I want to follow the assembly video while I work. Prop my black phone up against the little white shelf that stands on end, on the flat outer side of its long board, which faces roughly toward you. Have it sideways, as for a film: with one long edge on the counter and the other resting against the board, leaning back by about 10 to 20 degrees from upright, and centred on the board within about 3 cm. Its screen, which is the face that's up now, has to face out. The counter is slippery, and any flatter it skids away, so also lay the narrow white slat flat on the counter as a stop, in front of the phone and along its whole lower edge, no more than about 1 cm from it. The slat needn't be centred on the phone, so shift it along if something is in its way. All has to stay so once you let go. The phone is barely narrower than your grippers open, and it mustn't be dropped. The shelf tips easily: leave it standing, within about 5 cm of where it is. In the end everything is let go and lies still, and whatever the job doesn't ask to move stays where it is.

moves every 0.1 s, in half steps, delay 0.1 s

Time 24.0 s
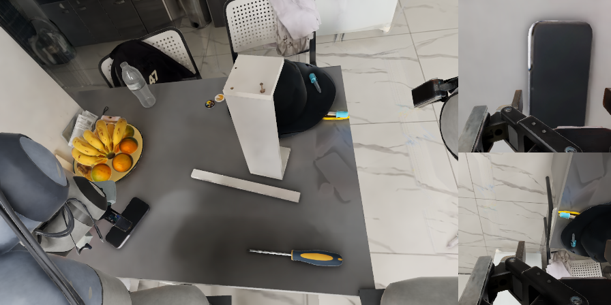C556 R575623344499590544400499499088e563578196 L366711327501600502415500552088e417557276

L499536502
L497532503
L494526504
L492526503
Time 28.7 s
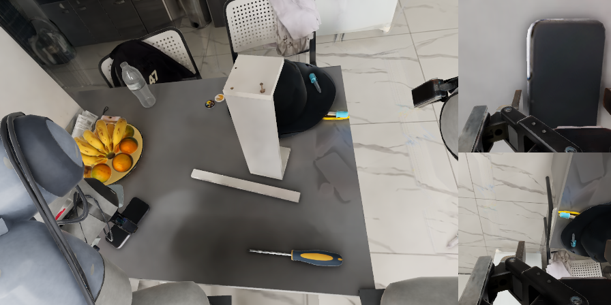C556 R575623344499590544400499499088e563578196 L366719327500600500415500552088e415560285

hold
hold
hold
hold
hold
hold
L498502499
L496502499
L496502499
L496502499
L496502499
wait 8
L499500502499500502460
L499500502500500500460
L499500502500500500460
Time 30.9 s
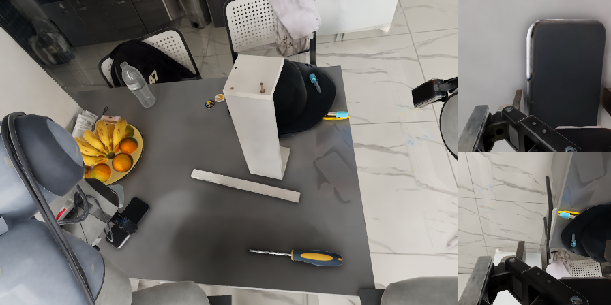C556 R575623344499590544400499499088e563578196 L366719327500600500415500552082e415560286

L502500501500500500460
L502500501500500500460
L500500500500500500460
L500500500
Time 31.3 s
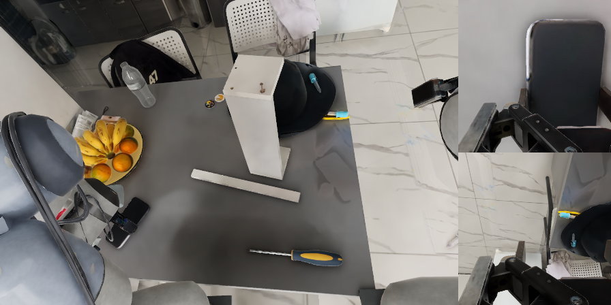C556 R575623344499590544400499499088e563578196 L366719328500600500415500552078e415560285

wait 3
R493504497489510500500 L505472504
R482510495480520501500 L510442506
R482510495478524500500 L512434507
R479510498472528500500 L532414512503502497490
R479512498468532500500 L550400515504506495490
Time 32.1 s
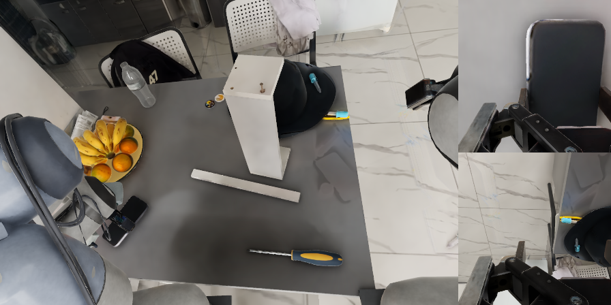C556 R572625342502592538400499508088e562576199 L365714329497600498416499554078e417559281

R485510499470528501500 L552410509505506493490
R485510501467530502500 L564410512505512493490
R482510502467532502500 L568410511507518494490
R485508501471530504500 L564426507504516495490
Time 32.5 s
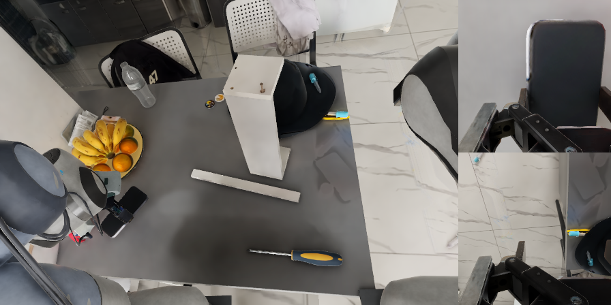C556 R569627341506596526402501519088e559571204 L369705332498600499419499559078e419555270

R480508501469530503500 L570424512504518495490
R479510498467534502500 L573422515503520497490
R481508499471530504500 L566432513503518497490
R478508500469530503500 L569428516503518499490
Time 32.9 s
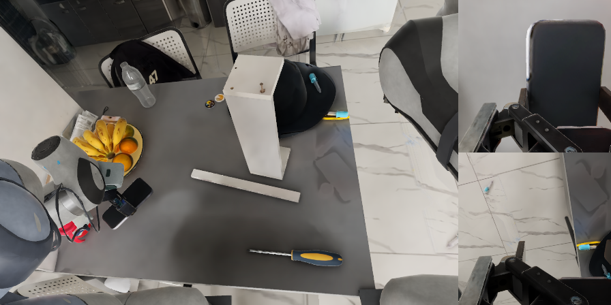C556 R566628341509599511406504533088e556565213 L377696336499600501426499567078e421553259

R477508500467532502500 L571426515503520499490
R479506498471528502500 L563436509503518499490
R477506500471530504500 L568432513503520499490
R475508499469534503500 L570430514503522499490
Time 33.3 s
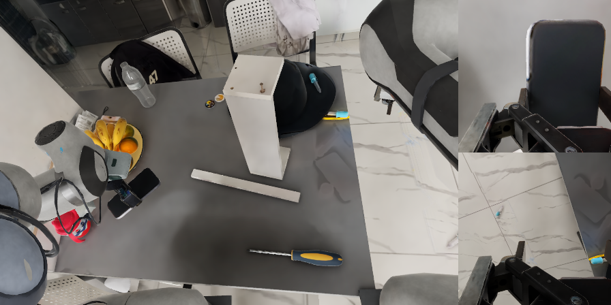C556 R563630340509600497411509544088e555560222 L385688340499600502433498574078e423553252

R479506498471530504500 L560438510502518501490
R478506500469532503500 L566434513502520501490
R476508501467534502500 L568430513502522501490
R478506502471530504500 L558436510502520501490
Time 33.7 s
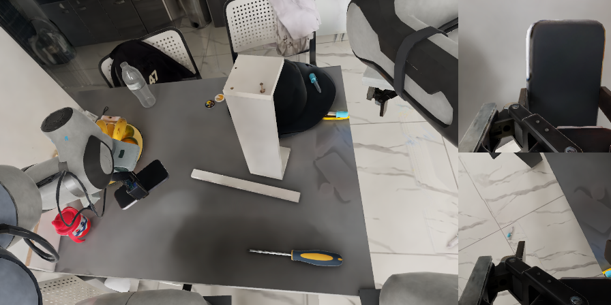C556 R560632339507598483418515555088e554556231 L394682344499600504441497580078e424553246

R476506501471530504500 L565434510502522501490
R472506500469532503500 L570432508502524501490
R477504500471530502500 L561440502502522501490
R474504501469532503500 L568440501502524501490
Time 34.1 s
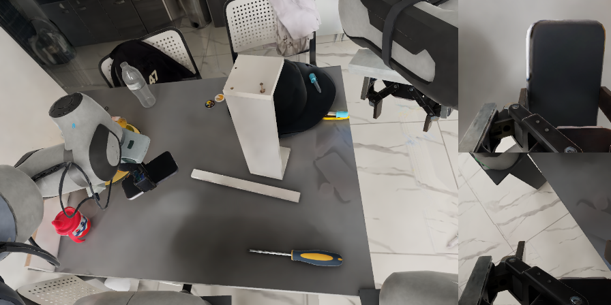C556 R557634338503595469426523564088e555554241 L403675347499600505450496586078e424553241

R472506500467534502500 L574438497502524501490
R477504500471530504500 L564446495500522500490
R474506501471530504500 L572444491501524498490
R472506500469532503500 L579444490501524498490
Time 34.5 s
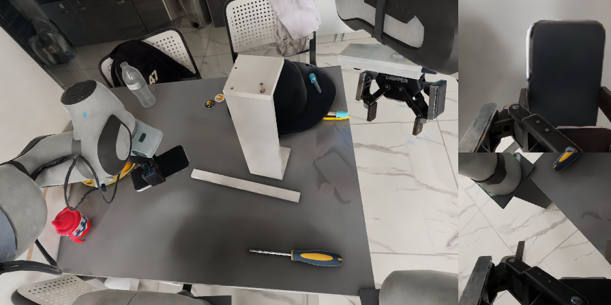C556 R553635337497590457436531570088e556553250 L413670348499600506459494591078e424554237

R475502499471528502500 L571450489501522498490
R474502501469530503500 L579450483501524496490
R472504500467534502500 L586452482501524496490
R476502501471530502500 L576456480501522496490
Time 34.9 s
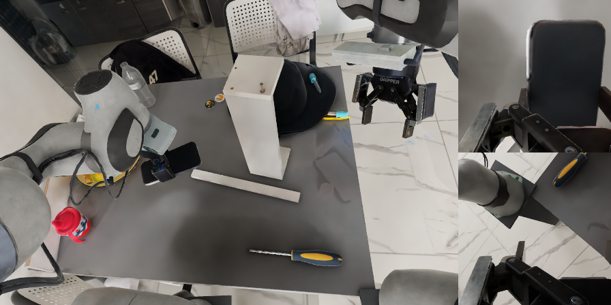C556 R549637336489583445447542574088e557552259 L424665349498600507471493595078e423555233

R474504501469530503500 L583458474502522494490
R472504500467532502500 L589458470500524494490
R475500499471528502500 L578462470500522494490
R474502501470530501500 L585464464500524494490
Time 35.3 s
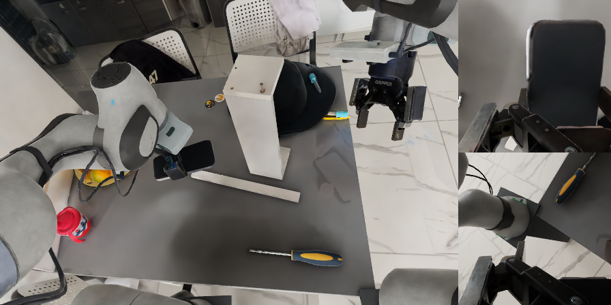C556 R546639336481576438456550574088e559553266 L434661348498600508480492598078e422556231

R474502501467534502500 L588466461500524494490
R477500500471530502500 L575470462500522494490
R477502500469530503500 L580472458500524494490
R477502500467532502500 L584474453500524494490
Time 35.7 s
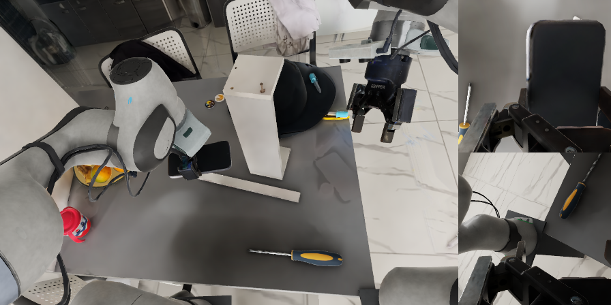C556 R542640335471566431467561572088e561554273 L447659345498600509492491599078e420557228

R478500500471530504500 L574476453500522494490
R478502500469532503500 L580478449500522496490
R476502501467534502500 L580478447500524496490
R478500500471528502500 L570478452500522496490
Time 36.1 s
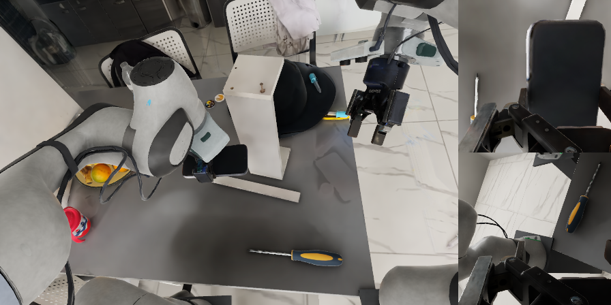C556 R538642335460556428476570568088e563555278 L458657342499600510504490599078e419557227

R477502498469530503500 L575478450500524496490
R474502496467532502500 L578478447500524496490
R478502496469528503500 L568480451500520494490
R478504491467530502500 L573480449500522496490
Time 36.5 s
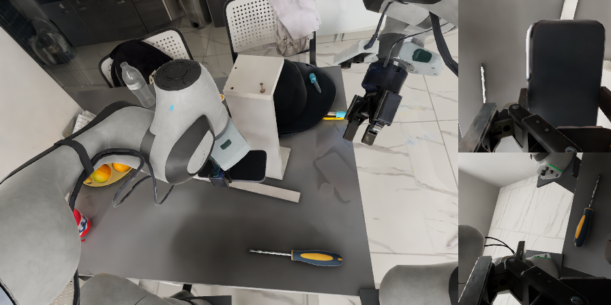C556 R535642335451548427484577562088e564557282 L468657338500599511513489599078e418558227

R476506491465534502500 L576478448500524496490
R478504491469530503500 L567478453500522496490
R478504489469530503500 L571478455500522496490
R478504489471530504500 L568476458500522494490
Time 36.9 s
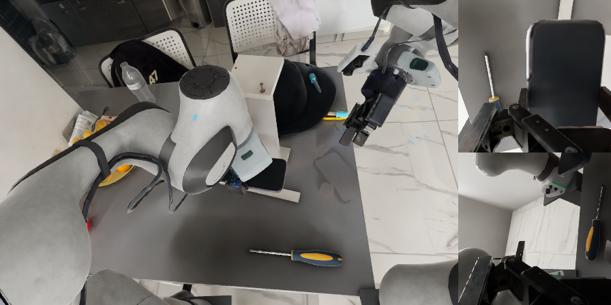C556 R532644335441538429491585552088e566558285 L478656333500599511524489596078e417558228

R478502491471528502500 L566474463500520494490
R484502492478522502500 L552476471500516494490
R479504492474526501500 L533478481498510495490
R472508494467534502500 L520482488498506495490
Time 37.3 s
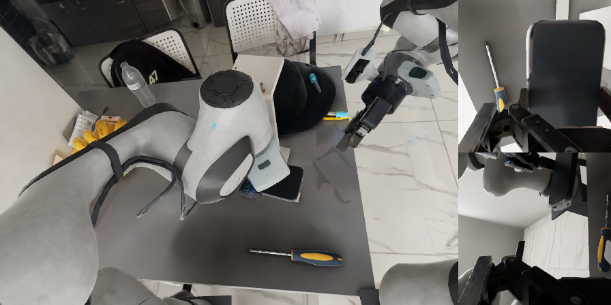C556 R529645334432529433496591542088e567558286 L487655328501599512533488594078e416558228

R477508493472528500500 L511484494498504495490
R479512494471530502500 L509484493498502495490
R480514497472530500500 L509484493498502495490
R477512498472530500500 L509484493498502495490
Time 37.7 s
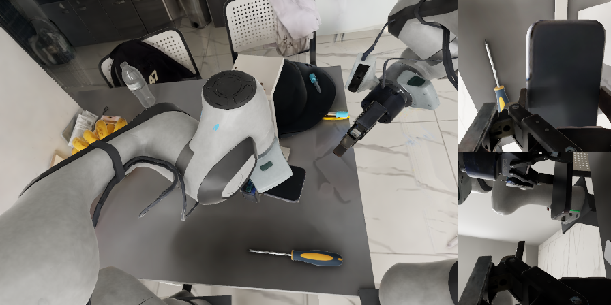C556 R526645333425520438499595531088e568558286 L487655328502599512533488593078e416558228

R484510498479524498500 L507486492
R484510496481522499500 L503490493
R484510498481524499500 L498492493
R481510499478526500500 L497496492
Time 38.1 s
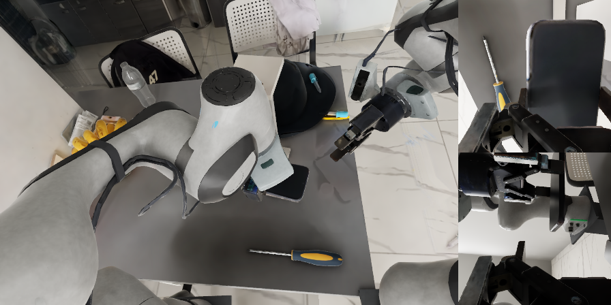C556 R524647333418513444502598521088e569559286 L489654328503599512534488593078e415558228

R482510497478526500500 L494496493
R489508496484520498500 L495498496
R493504497488514498500 L496500499
R496502499493510497500
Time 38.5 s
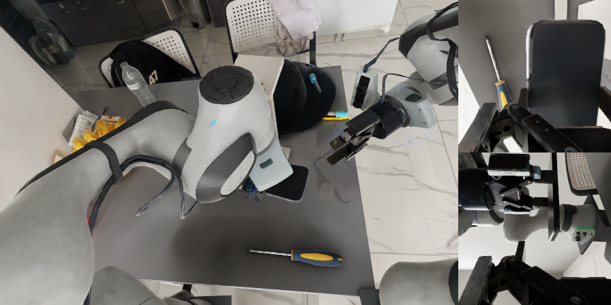C556 R522648333414509450503599513088e569559286 L488653327504599511534488593078e415558228

R496500500494508498500
R496500500496508499500 L498504499
R496500499496508499500 L498504499
R499500497497506497500 L498504499
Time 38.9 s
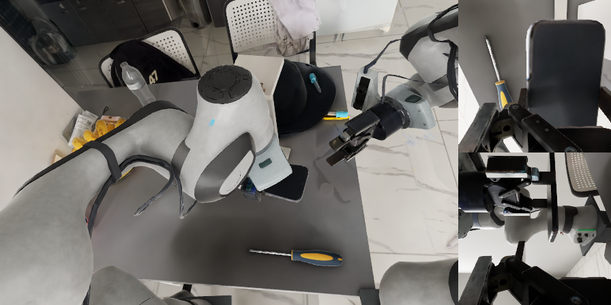C556 R521648333413508451503599512088e569559286 L488653327504599511534488593078e414558228

R500498496
R499496497
R499494497
R499494497
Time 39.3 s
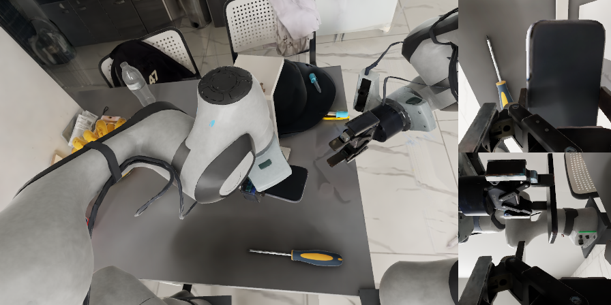C556 R521649333412508453504599510088e570558286 L488653327504599511534488593078e414558228

R499496497
hold
hold
hold
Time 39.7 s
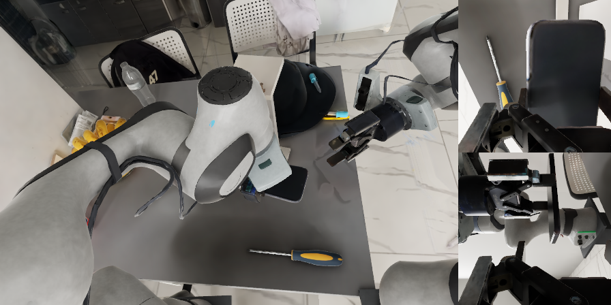C556 R521648333412509453505599511088e569558284 L488653327504599511534488593078e414558228

hold
hold
R480504490499500502460
R459506480499500502460
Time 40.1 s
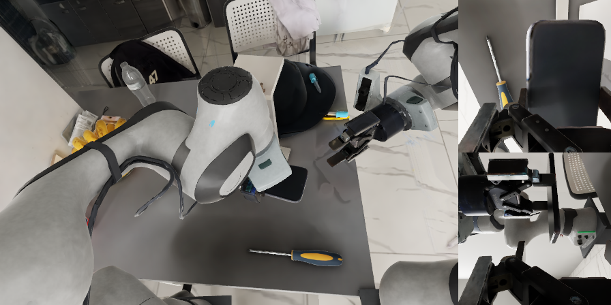C556 R521648333412509453505599511088e569558284 L488653327504599511534488593078e414558228

R441508469501498503460
R430508460502498501471
R430506460504498500488
R437502463504498500493
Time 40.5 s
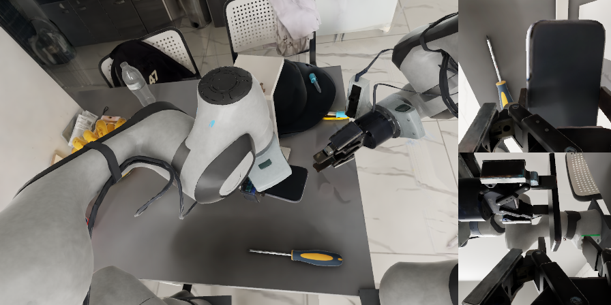C556 R513649329412507454503600509041e567557283 L488653327504599511534488593078e414558227

R450500468
R467498479
R472500483
R475500486
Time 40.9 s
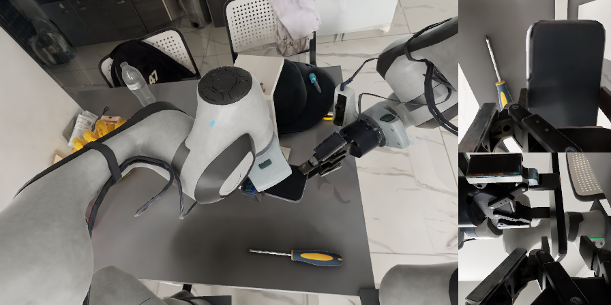C556 R507650325412508453504599509040e565556280 L488653327504599511534488593078e414558227

R475500486
R475500486
R475498486
R475498486
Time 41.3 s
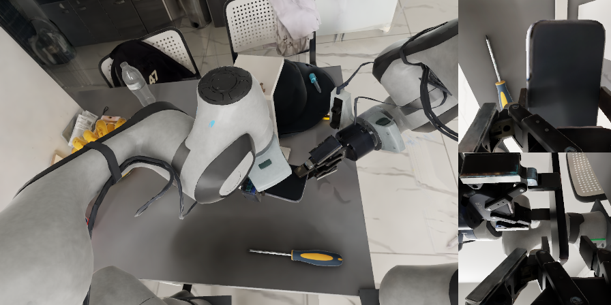C556 R504650324412508454504600509040e564556279 L488653327504599511534488593078e414558227

R475498486
R480498490
R486496492
R490496494
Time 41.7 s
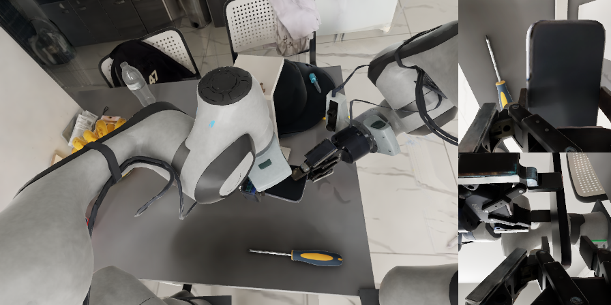C556 R502651323412508454504600509040e563555278 L488653327504599511534488593078e414558227

R493496497
R493496497
R493496497
R493496497
R495498496
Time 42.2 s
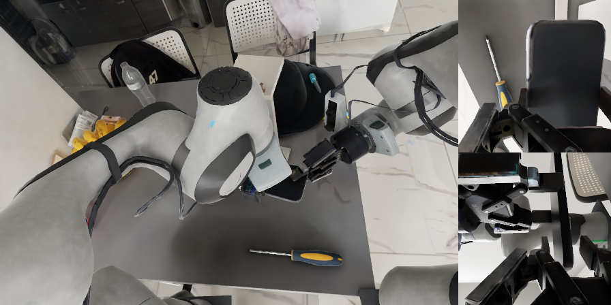C556 R502650323412508453504599509040e563555278 L488653327504599511534488593078e414558227

hold
hold
hold
hold
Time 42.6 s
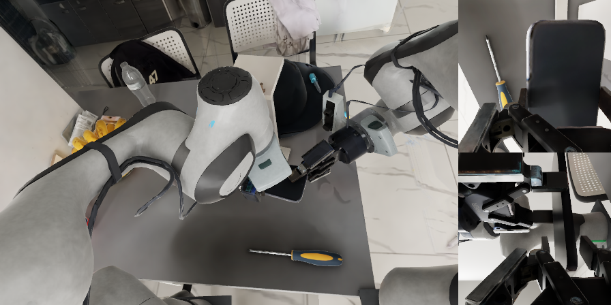C556 R501650322412509453504599511040e562555277 L488653327504599511534488593078e414558227

hold
hold
hold
R501500503500500500460
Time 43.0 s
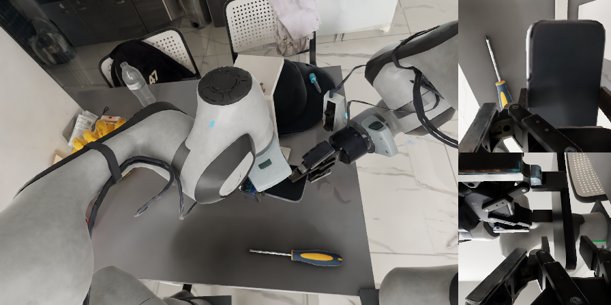C556 R501650322412509453504599511040e562555277 L488653327504599511534488593078e414558227

R499500502500500500460
R499500502500500500462
R499500502500500500479
R500500500500500500490
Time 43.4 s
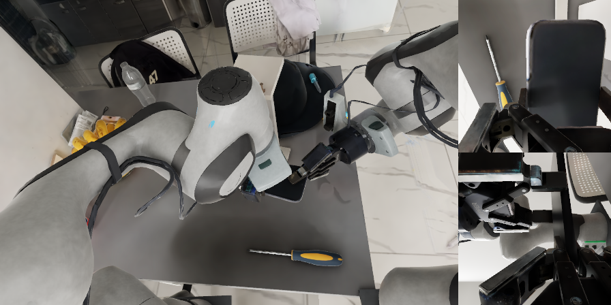C556 R501650322412509453504599511010e562555277 L488653327504599511534488593078e414558227

R500500500500500500490
R500500500500500500490
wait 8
L500500500500500500514
L500500500500500500511
L500500500500500500511
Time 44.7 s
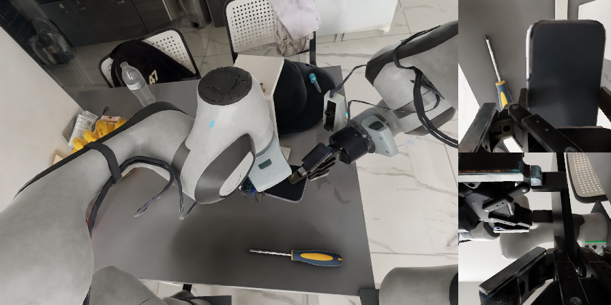C556 R501650322412509453504599511010e562555277 L488653327504599511534488593080e414558227

L500500500500500500507
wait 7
L495472496
L491442495
L488420491
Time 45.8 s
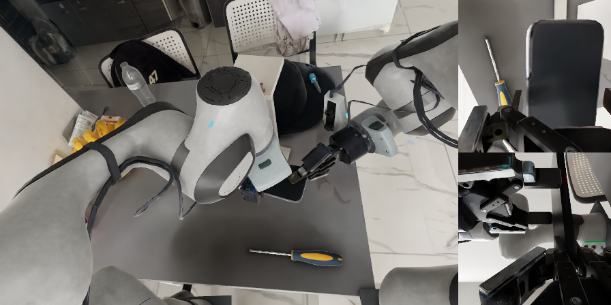C556 R501650322412509454504599511010e562555277 L488652327504599512534488593088e414559226

L465410497
L444414502
L431428506
R498506506510498497490 L417446511
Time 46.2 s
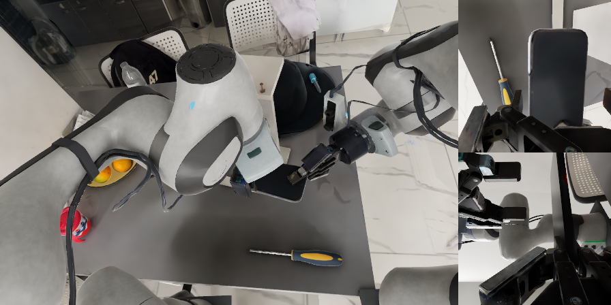C556 R501650322412509454504599511010e562555277 L483640327505599512534487593088e410561222

R496516509517498494490 L411462515
R494524515525498490490 L410472517
R495532519531498486490 L405476517
R495534519534498483490 L404478515
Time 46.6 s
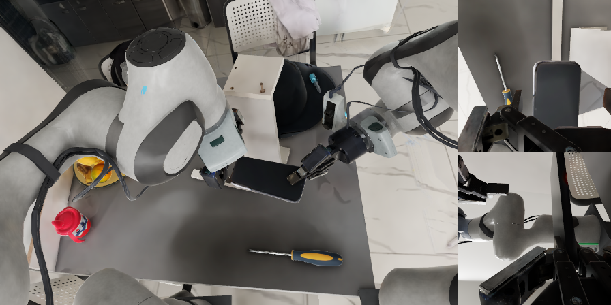C556 R501652323412513454505598518010e562555276 L472636330505599512534487593088e408564218

R495532518534498483490 L407478513
R495534518535498481490 L407476513
R498536516537498482490 L406474515
R499536513534498483490 L409474514
